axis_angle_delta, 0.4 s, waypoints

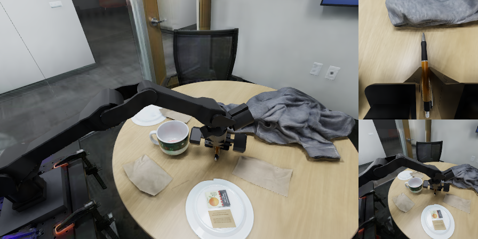R 566 -73 15, 34 32 -88, 68 -74 -1, 9. Camera 239 -421 531, 35 69 -63, 86 -51 -8

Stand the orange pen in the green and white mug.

position: -0.2 0.1 13.9; rotation: -0.25 -0.91 -0.34 2.7; gripper: 0.0
